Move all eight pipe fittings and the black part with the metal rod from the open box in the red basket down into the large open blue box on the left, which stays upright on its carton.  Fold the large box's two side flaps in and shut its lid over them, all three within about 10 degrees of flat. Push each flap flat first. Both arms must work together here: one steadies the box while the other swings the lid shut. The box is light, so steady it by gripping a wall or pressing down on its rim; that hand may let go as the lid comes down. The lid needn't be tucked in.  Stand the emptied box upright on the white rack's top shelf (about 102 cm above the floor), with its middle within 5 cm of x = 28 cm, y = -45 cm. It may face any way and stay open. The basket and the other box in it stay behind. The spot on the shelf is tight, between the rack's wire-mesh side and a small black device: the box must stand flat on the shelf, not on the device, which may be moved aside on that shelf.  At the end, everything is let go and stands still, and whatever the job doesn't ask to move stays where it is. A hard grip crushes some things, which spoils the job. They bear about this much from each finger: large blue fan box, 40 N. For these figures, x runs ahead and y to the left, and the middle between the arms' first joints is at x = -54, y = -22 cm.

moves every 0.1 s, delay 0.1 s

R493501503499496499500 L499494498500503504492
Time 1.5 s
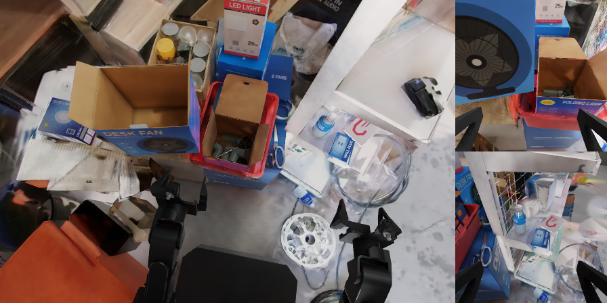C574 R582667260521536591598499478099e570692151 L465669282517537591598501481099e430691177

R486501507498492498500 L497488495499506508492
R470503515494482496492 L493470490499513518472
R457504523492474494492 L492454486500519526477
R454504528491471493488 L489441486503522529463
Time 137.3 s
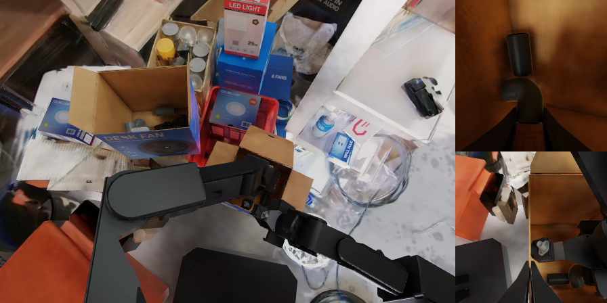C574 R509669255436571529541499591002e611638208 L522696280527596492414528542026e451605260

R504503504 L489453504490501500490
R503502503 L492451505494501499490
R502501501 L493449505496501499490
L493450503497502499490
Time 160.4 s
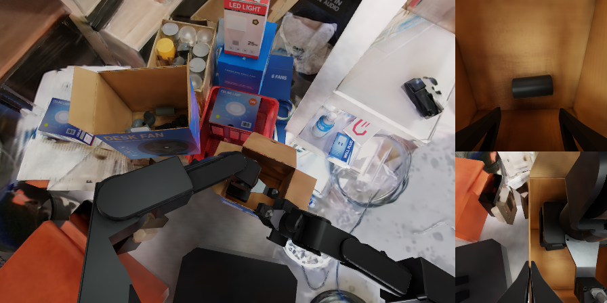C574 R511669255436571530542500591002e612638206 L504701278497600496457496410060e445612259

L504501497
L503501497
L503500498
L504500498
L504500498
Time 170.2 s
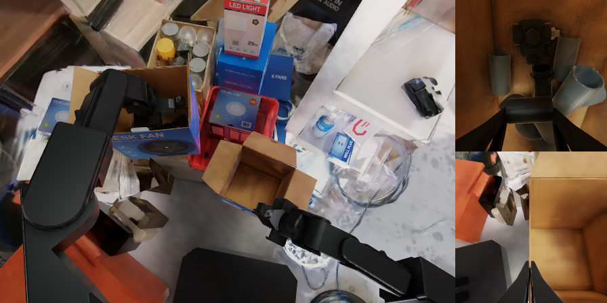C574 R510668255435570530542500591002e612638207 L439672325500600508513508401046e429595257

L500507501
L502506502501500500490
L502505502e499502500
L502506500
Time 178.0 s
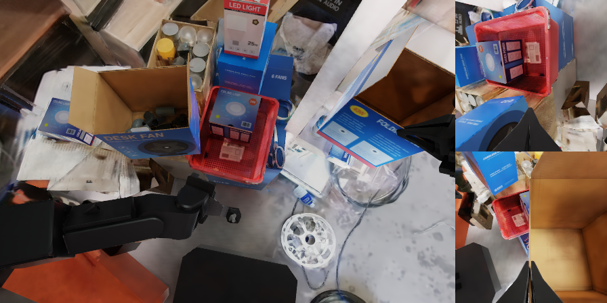C574 R572606290442569543559499581002e624599201 L481664274520586546470550419000e400592243

R523502538499503501499 L508574507491494505500
R520500532498502501499e478480523 L509574508493496504500
R518499528e476477523 L508574508494497504500
R519499528499502500499 L510574509494498504500
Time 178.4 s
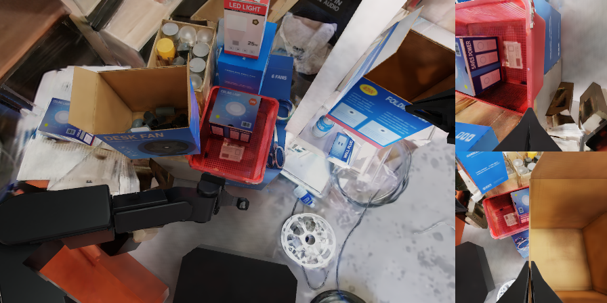C574 R580607302441569542558499582002e616595211 L485689277513591538475540412000e412605251

R514502522 L508566509495498504500
R511505518499502501499 L505559509497498504500
R506506509 L501545506498499503500
R503505507499503501499 L499536503
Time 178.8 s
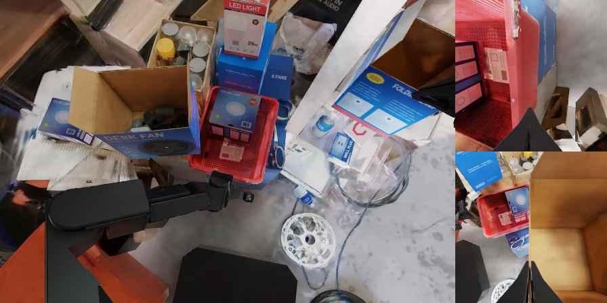C574 R585609309441569542557499582002e608589218 L489712283511593534477536410000e423617254

R500504502e497494501 L499524500
R499505501e497493501 L500519497
R502503500 L501515494
R501502500 L501512492
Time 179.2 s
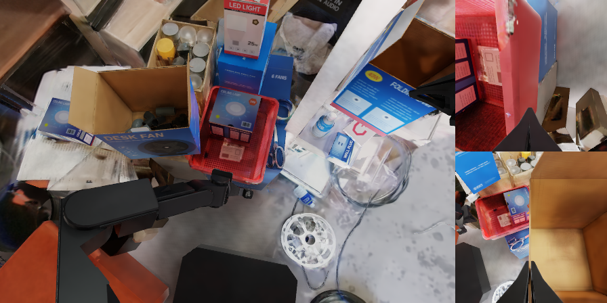C574 R584610310441569542558499582002e606588219 L489716285510593535477536409000e426621255

L501511492
L501510492
L501510492
L501510492
L501508493
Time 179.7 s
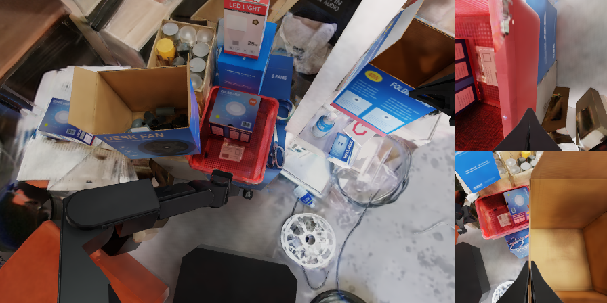C574 R584610310441569542558499582002e606587219 L489717284509594534477535409000e427621255

L500504497
hold
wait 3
L501501504
L502502509
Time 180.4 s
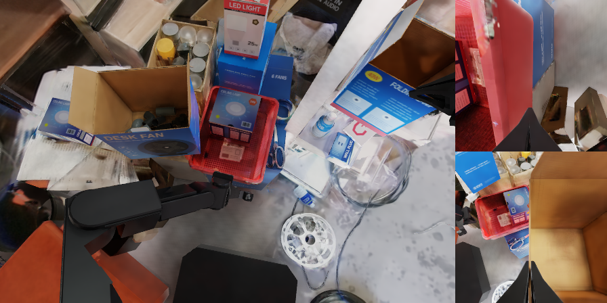C574 R584610310441569542558499582002e606587219 L489719283509594533476534409000e428622255

L502502515501499500500
L502501518
L501499517
L501498517
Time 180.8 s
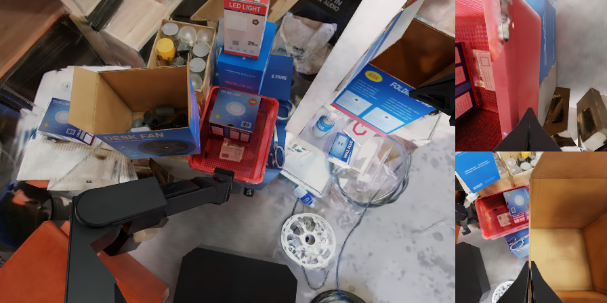C574 R584610310441569542558499582002e606587219 L490721288509594533475534409000e431623255

L501496515
L501495514
L500490510
L499486507502498499500
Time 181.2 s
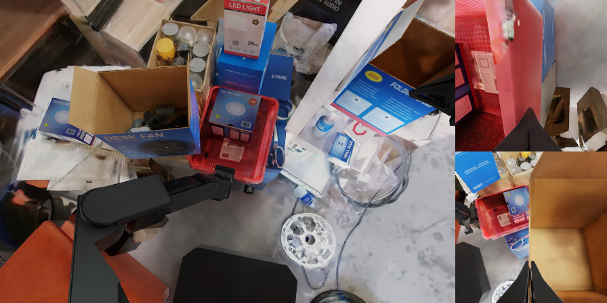C574 R584610310441569542558499582002e606587219 L490722289509595531474532409000e432623256

L499474499502498499500
L499463492
L499442495509493496500
L499429501517487495500
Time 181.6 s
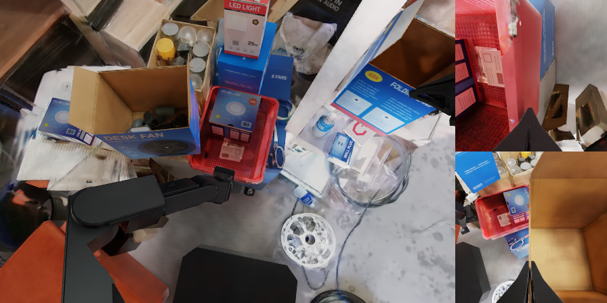C574 R584610310441569542558499582002e606587219 L489714287505593535478536409000e428619255

L502423503518486494500
L503424506518486494500
L500429515519484497500
L494434521518481500500
